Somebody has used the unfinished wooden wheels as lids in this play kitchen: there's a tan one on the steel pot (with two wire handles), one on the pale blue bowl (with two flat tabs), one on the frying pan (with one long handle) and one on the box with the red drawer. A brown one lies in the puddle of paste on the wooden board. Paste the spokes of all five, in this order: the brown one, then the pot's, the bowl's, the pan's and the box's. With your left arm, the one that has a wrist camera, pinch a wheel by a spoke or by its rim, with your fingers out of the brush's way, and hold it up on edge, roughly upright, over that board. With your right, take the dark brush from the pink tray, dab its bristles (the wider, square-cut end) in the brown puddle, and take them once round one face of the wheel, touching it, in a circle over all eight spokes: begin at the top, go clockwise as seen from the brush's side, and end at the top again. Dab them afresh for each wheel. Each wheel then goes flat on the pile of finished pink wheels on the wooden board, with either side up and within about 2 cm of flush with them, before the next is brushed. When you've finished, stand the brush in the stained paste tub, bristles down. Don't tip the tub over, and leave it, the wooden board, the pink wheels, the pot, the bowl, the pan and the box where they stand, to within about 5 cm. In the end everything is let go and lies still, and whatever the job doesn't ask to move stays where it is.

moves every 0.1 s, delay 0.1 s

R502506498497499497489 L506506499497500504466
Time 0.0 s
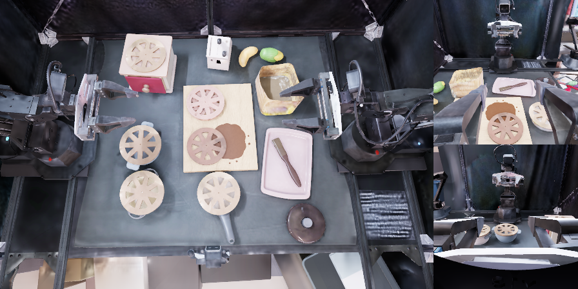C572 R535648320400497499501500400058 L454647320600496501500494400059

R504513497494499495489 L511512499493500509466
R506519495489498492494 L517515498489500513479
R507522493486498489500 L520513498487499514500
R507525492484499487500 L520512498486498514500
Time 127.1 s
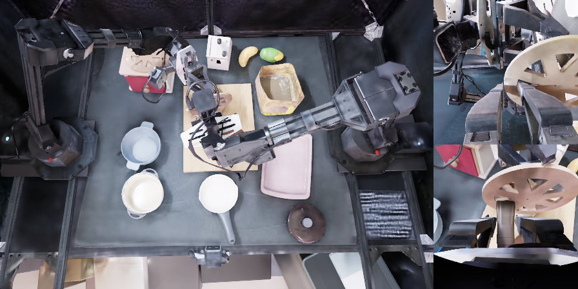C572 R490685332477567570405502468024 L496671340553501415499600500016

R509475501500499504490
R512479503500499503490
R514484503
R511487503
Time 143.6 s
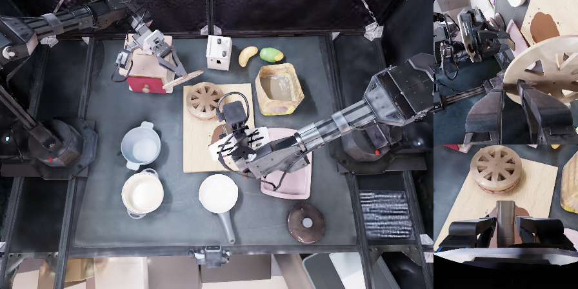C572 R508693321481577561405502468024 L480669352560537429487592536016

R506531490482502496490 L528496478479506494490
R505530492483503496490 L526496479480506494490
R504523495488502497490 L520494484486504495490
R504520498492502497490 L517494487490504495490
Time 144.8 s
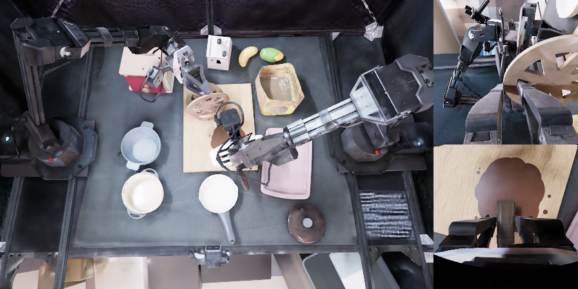C572 R510711315488591539405500470024 L494674341553503415497600502016

R502507502 L506490495498501497490
R503504503 L504489497499501497490
R503502503 L503489498
R502502503 L503489498
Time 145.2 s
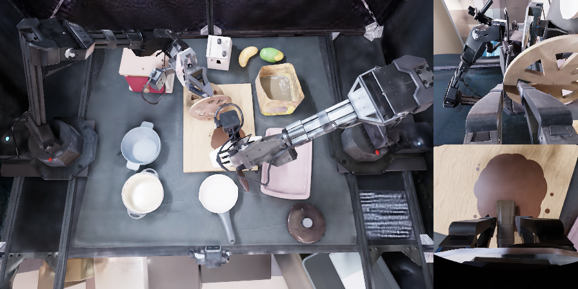C572 R510712315488591539405500469024 L495674340552501415497600500016

R503503503 L502490498
R502502503 L503490498
R501501502 L502492498
L501493498
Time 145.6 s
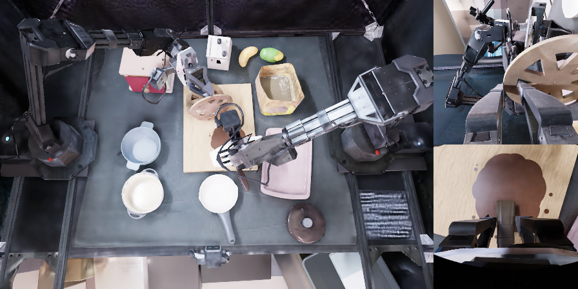C572 R510713315488592539405501470024 L496673340552501415499600500016

L500495499
L500496500
L500496500
L500496500
L499497500
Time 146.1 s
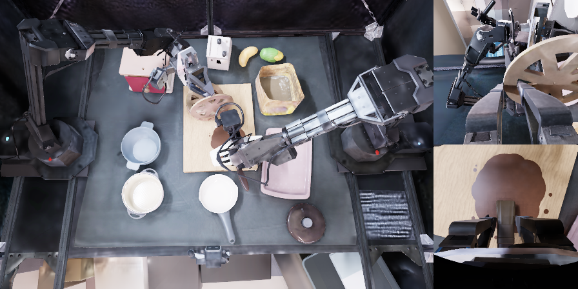C572 R510713315489592538404500470024 L496672340552500415499600500016

hold
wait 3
R500502501
R500504501
R501505500
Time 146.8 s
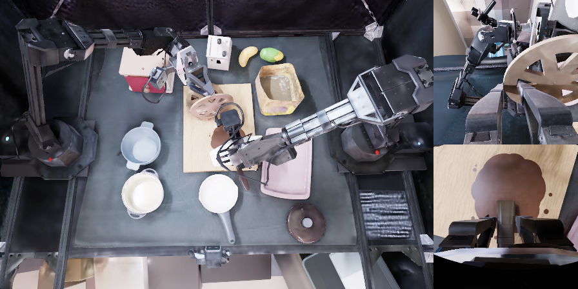C572 R510713315489592538404500471024 L496671339552500415500600500016

R501506501
R501505501
R501505500
R501505500
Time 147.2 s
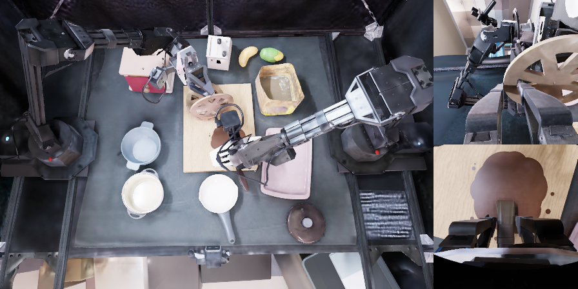C572 R510715315489592538404500471024 L496671339552500415500600500016

R501504501500500499490
R501504500
R501504500
R500500500
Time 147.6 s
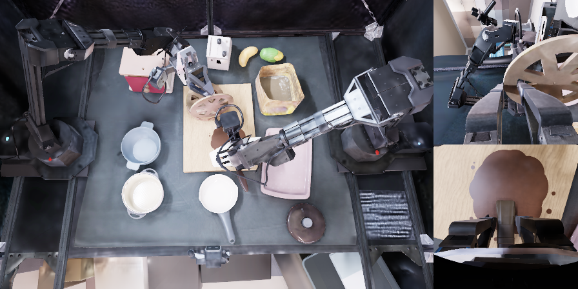C572 R510715315489592538404501471024 L496671339552500415499600500016

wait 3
R496478501505497503490
R494457503509494505490
R487441504515492507490
R483436502518490508490
R481436503520492508490
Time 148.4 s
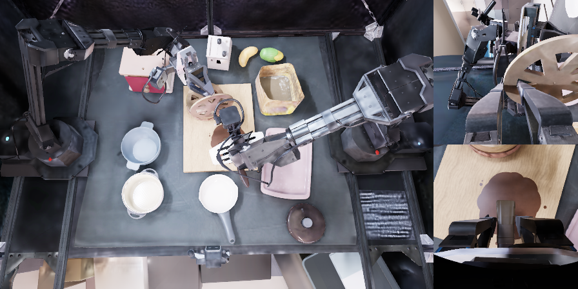C572 R508702318483584551406502465024 L496671339552500415499600500016

R479435506521493508490
R479437516517497508490
R480441525514501508490
R487458519508502507490
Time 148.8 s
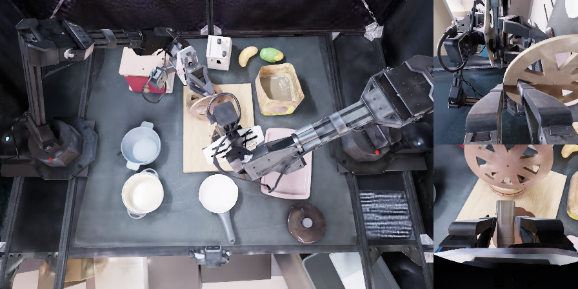C572 R501683322475570567408503462024 L496671339552500415499600500016

R493475511503501505490
R497486503501499503490
R497488500500499503490
R497488500500499503490
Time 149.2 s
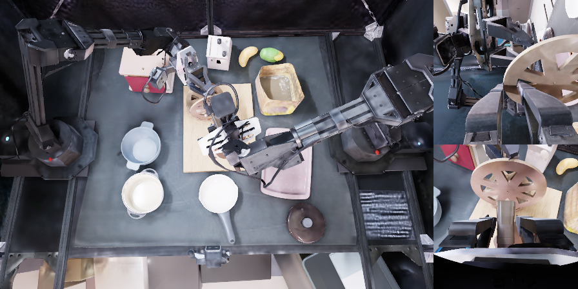C572 R500680325475568569407503463024 L496672339552500415499600500016

R497488500500499503490
R498491500
R499495500
R500498500
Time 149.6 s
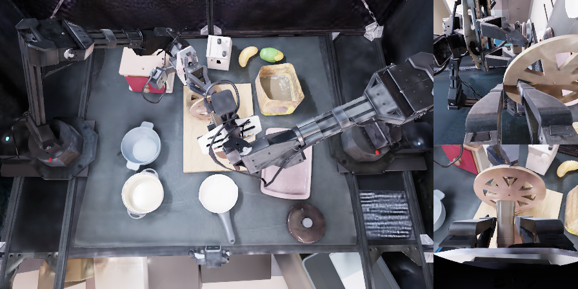C572 R500677325473567569407501463024 L496672339552500415499600500016

hold
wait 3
R499500503
R498501505500501500490
R498500505
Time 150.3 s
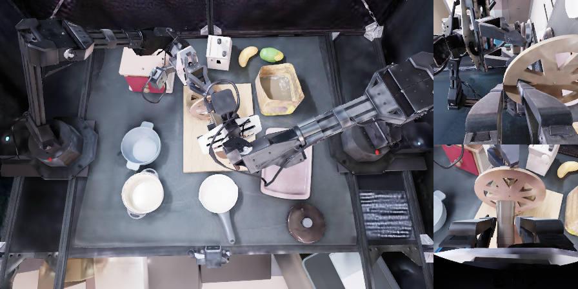C572 R499677326473567569407500463024 L496672339552500415499600500016

R498501508500503500490
R498502508
R498503506
R498505507500502500490
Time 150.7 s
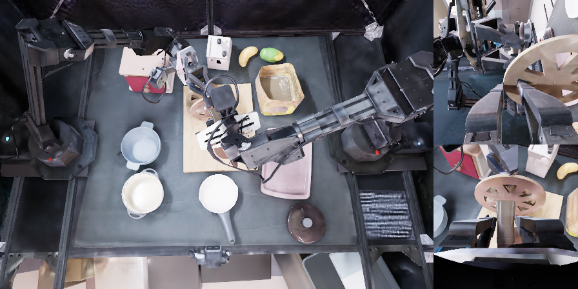C572 R499676328473567569407499464024 L496672339552500415499600500016

R498505508
R498505507501502499490
R498506507500503499490
R497506507
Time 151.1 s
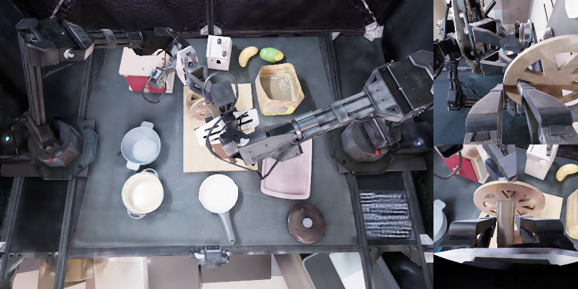C572 R498676330474567569406498466024 L496672339552500415499600500016

R498507506
R498507507500503499490
R498507507
R498507506
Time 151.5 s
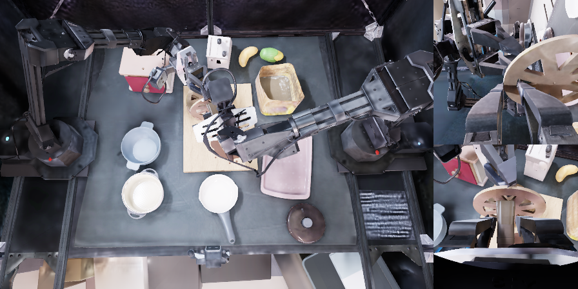C572 R497675332475567570405498468024 L496672339552500415499600500016

R499507504
R499507502
R499507502
R500507502
R500507502
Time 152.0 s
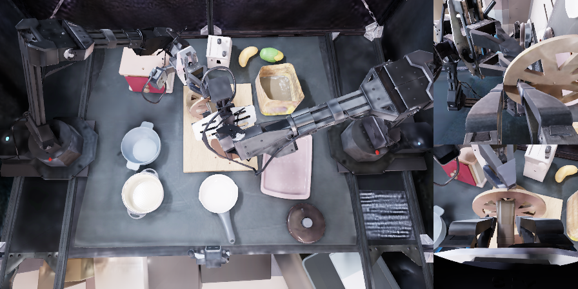C572 R497676332475567570405498468024 L496672339552500415499600500016

R500506502
R500504501
R500502502
hold
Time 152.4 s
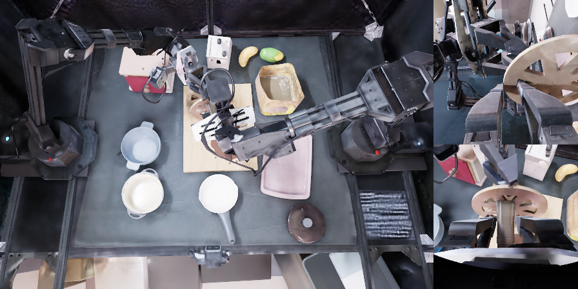C572 R497677332476567570405499468024 L496672340552500415499600500016

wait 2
R503499502
R506500502500501499490
R511501504
R515501505501501498490
R517502505501501497490
R517504505501500497490
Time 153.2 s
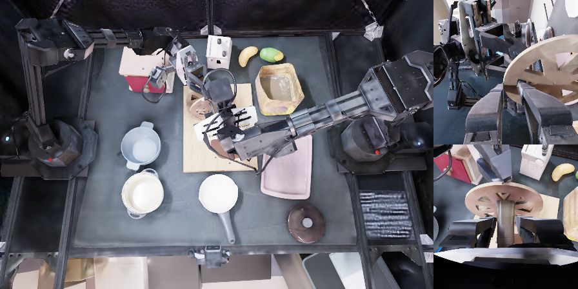C572 R500679334478567571405502469024 L496671340552500415499600500016

R516507504501500496490 L501500498
R515508504501500496490 L501501498
R513510503502500496490
R510511502501500496490
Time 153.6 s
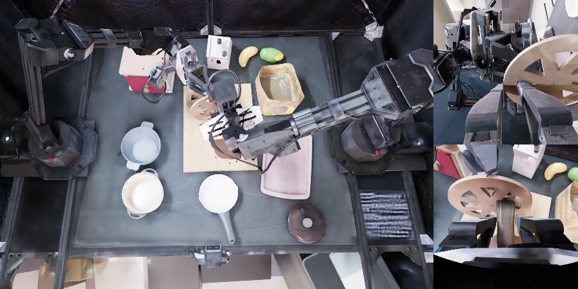C572 R504682335482567572405507469024 L496671340552500415499600500016

R507513501501500495490
R505516500501500495490
R502518500502500495490
R499518500502500495490
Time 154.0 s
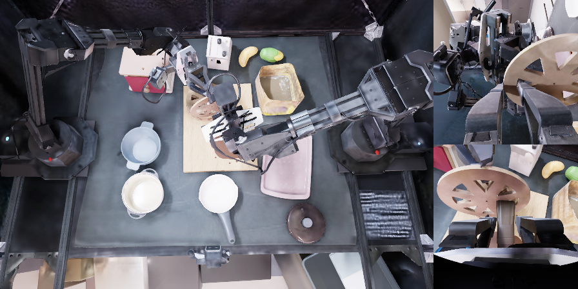C572 R505686335485567573405511470024 L496672340552500415499600500016

R496517499501500496490
R492514496
R489510496
R486508495
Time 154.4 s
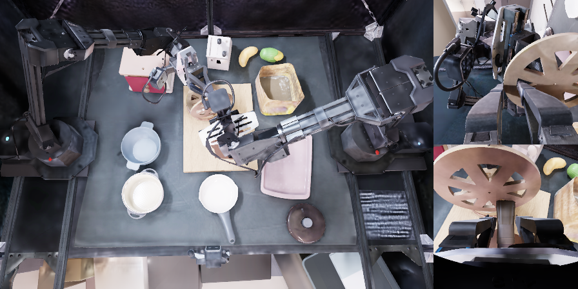C572 R503691335487567573406515470024 L496672339552500415499600500016

R485505495
R484503494500500502490
R484500494500500503490
R483497494499499504490
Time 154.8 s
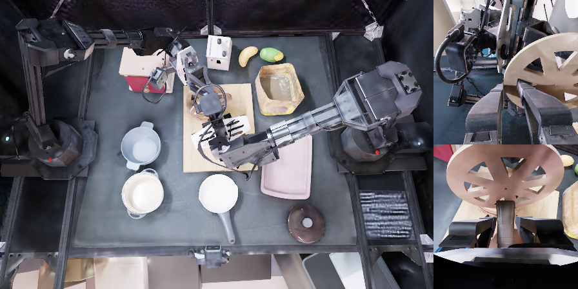C572 R497693334487567573406514470024 L496672339552500415499600500016

R483493494499499505490
R484492494499499505490
R486490494499500505490
R488487495499500505490
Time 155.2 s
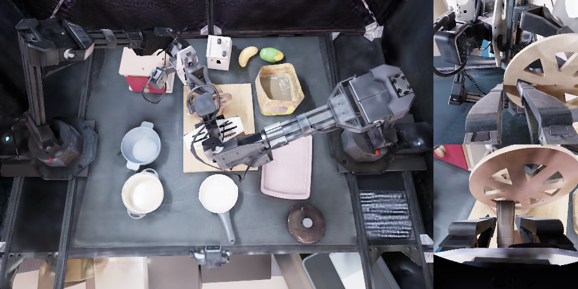C572 R492691332483567572405509470024 L496671339552500415499600500016

R491485495499500505490
R491482497500499506490
R494479497500499506490
R497477497499499506490
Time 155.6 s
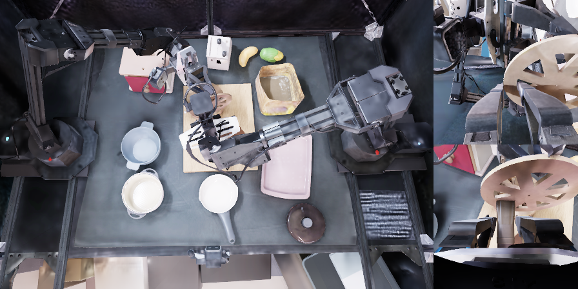C572 R490689332482567572405506470024 L496671339552500415499600500016

R500474498499499506490
R503473498499499506490
R507475500499499505490
R510478501500500504490
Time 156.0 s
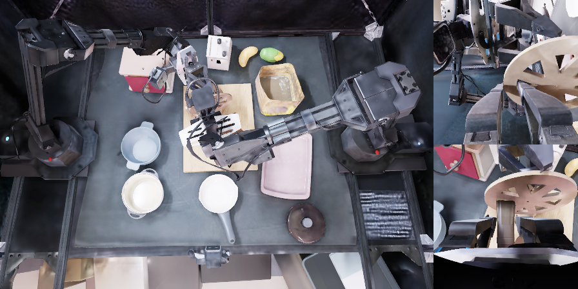C572 R490683332478568570405500470024 L496671340552500415500600500016

R514482502
R515485503
R512487502
R511491502
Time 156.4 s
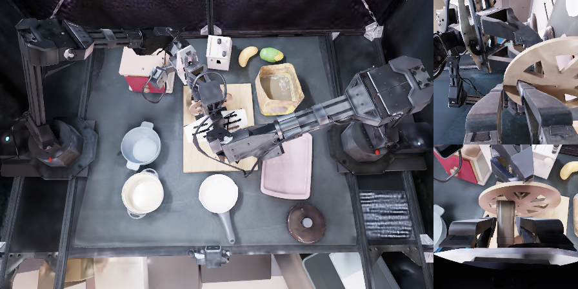C572 R493679333477567570405499470024 L496671340552500415500600500016

R511492502
R512493502500500500490
R511493502
R511495502
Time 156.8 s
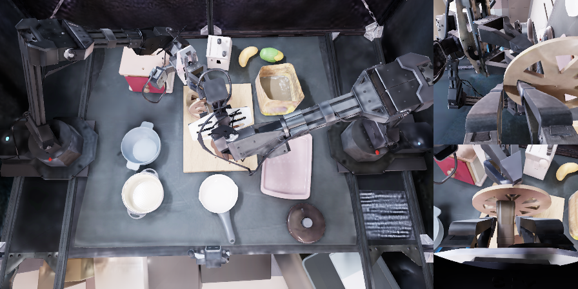C572 R496678333477567570405499470024 L496671340552500415500600500016

R510496503501500499490
R508496502
R506496501
R505496501
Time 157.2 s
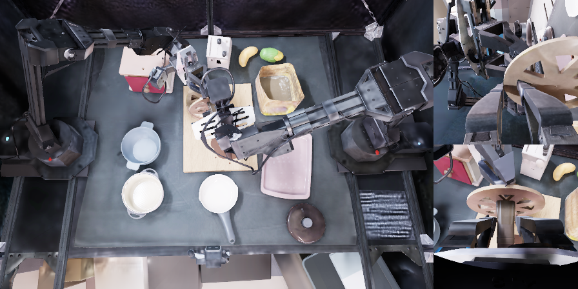C572 R498678334478567571404500470024 L496671340552500415500600500016

R504496501
R504495501
R504497501
R502498500
